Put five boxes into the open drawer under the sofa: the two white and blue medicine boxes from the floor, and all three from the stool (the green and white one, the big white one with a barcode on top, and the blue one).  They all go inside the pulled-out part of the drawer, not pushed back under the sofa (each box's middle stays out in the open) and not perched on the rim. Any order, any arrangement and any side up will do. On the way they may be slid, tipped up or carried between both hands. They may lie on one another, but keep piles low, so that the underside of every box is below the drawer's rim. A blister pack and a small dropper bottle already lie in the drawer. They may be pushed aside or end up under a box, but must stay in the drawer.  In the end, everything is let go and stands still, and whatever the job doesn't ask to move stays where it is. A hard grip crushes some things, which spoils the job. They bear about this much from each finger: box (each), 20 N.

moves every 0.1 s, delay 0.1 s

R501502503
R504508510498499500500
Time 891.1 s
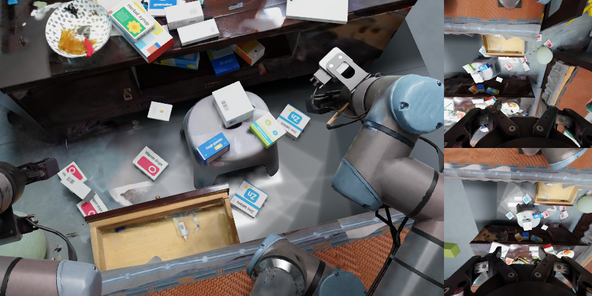C572 R554705342487588547404500474088 L405706303488589545403500475088

R508519522497498499500
R512533536494497499500
R515549551492495498500
R515567563490494497500
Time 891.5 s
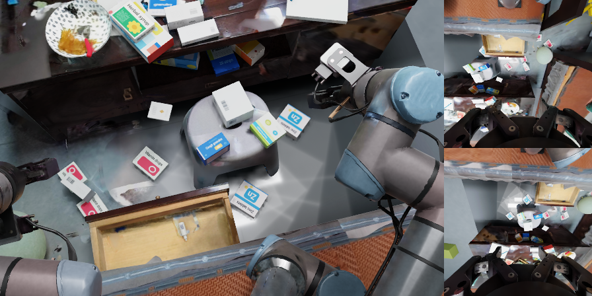C572 R556709347487589544404500472088 L405706303488589545403500475088

R513586573488492497500
R508605579486491496500
R504586561489493496500
R498601561488492496500
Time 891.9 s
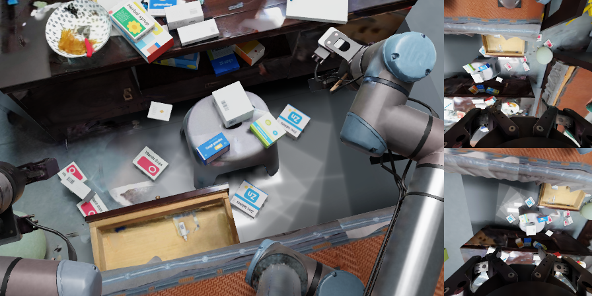C572 R560727363486593535406499467088 L405706303488589545403500475088

R491616558487491495500
R491595545490493496500
R484614544489492495500
R478630539488491494500
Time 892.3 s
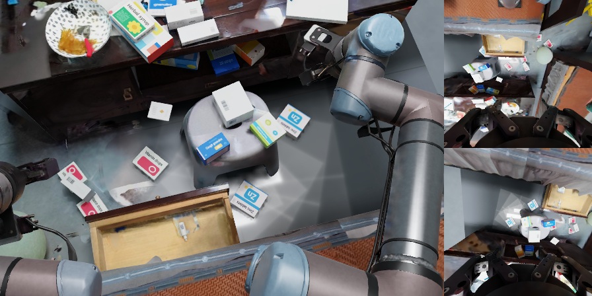C572 R559752377488596525408498460088 L405706303488589545403500475088

R481607529490492495500
R475623523489491493500
R470634515489490493500
R474608509491492494500
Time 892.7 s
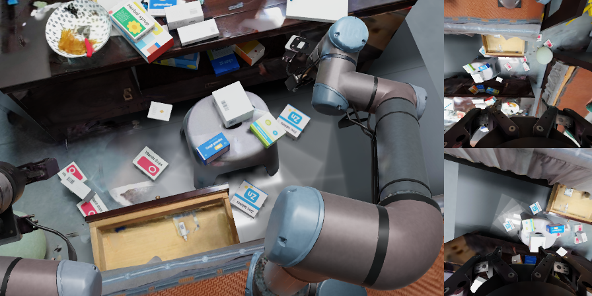C572 R555780386491598515411498454088 L405706303488589545403500475088

R470619502490491493500
R468623493490491493500
R475597492492493494500
R474601485492493494500
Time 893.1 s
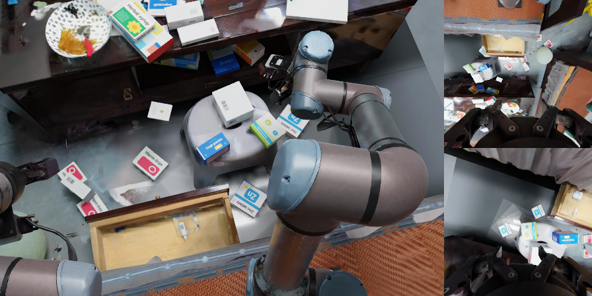C572 R548808387495600506415499448088 L405706303488589545403500475088

R475598480493493494500
R476595476493493494500
R478584476494493495500
R483565480495495496500
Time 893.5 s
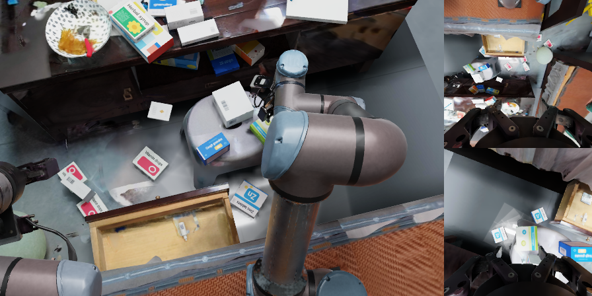C572 R542832384500600500418500443088 L405706303488589545403500475088

R489543485497497497500
R494525491498498498500
R497513495
R498507497
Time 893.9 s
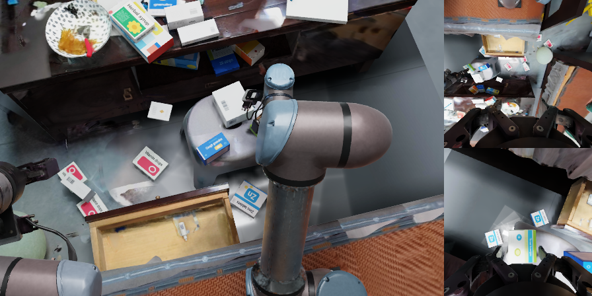C572 R538844380503600497420500440088 L405706303488589545403500475088

R499504498
R499502499
hold
hold
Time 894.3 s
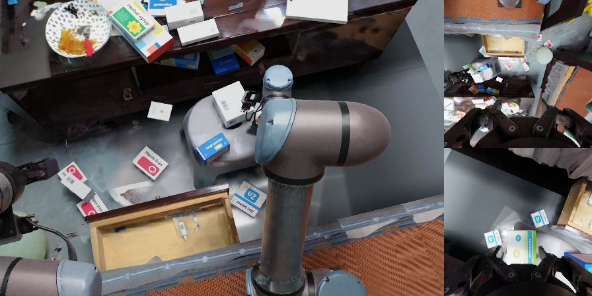C572 R538845379503600496420500440088 L405706303488589545403500475088

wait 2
R499504500
R498509500
R497512500
R496514500
R496513500500499500500
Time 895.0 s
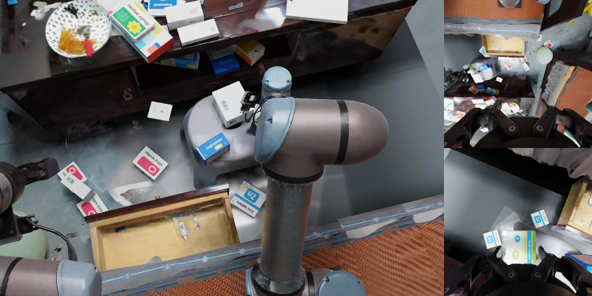C572 R538847379503600496420500440088 L405706303488589545403500475088

R497512501
R498512501
R499511501
R499510501
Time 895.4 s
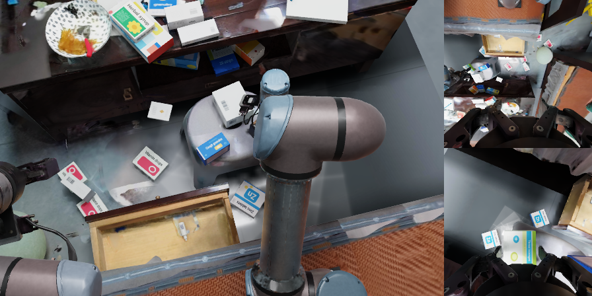C572 R537850379503600496420500439088 L405706303488589545403500475088

R500509501
R500508502
R500507502
R500506502
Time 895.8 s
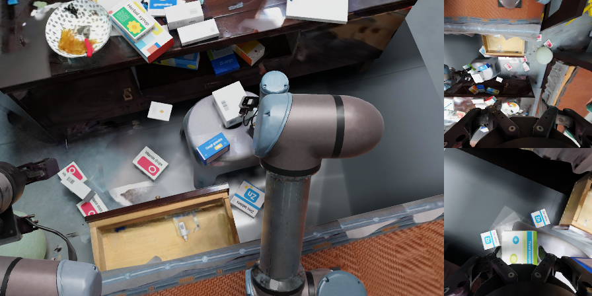C572 R537853379503600496421500439088 L405706303488589545403500475088

R500506502
R500505501
R500505501
R500504501
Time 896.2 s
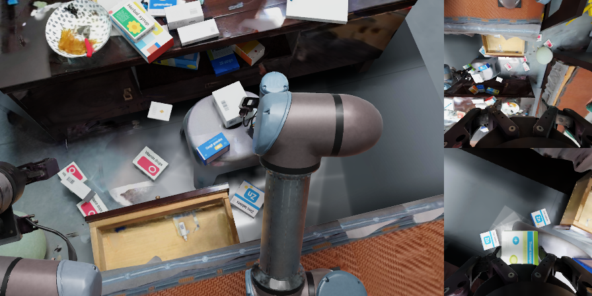C572 R537854379503600496421500439088 L405706303488589545403500475088

R500504501
R500504502
R500504502
R500504502
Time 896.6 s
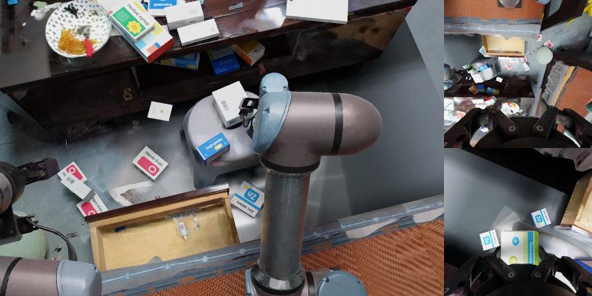C572 R537855379503600496421500439088 L405706303488589545403500475088

R500503501
R500503501
R500503501
R500503501
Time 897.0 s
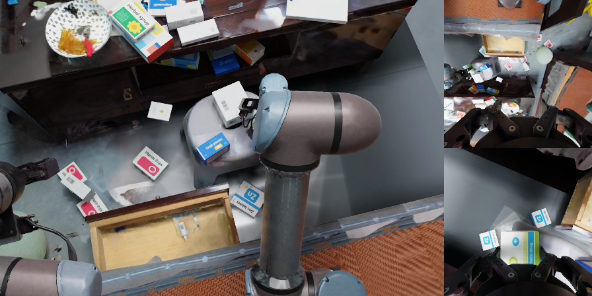C572 R537856379503600496421500439088 L405706303488589545403500475088

R500503501
R500502502500500500491
R500501502500500500491
R500500502500500500491
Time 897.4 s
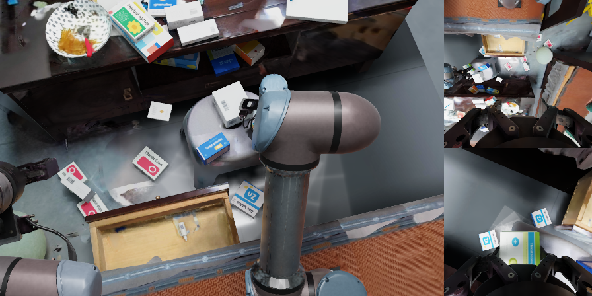C572 R537857379503600496421500439088 L405706303488589545403500475088

hold
hold
hold
hold
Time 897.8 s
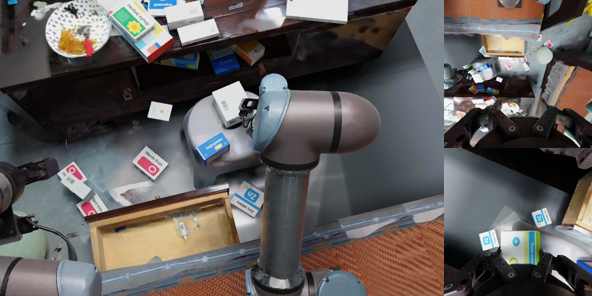C572 R537857379503600496421500439079 L405706303488589545403500475088

hold
R500494500
R500488500
R491475487
R482463474
R474455461
R469450454
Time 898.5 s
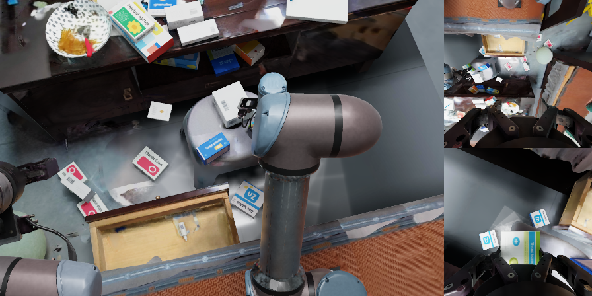C572 R535852377503600496421500439079 L405706303488589545403500475088

R466448450
R464446448
R464446446
R463446446
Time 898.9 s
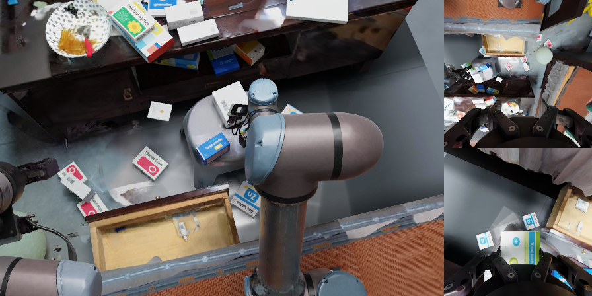C572 R527840366503600496421500439079 L405706303488589545403500475088

R463446445
R463446445
R472459458
R481472471
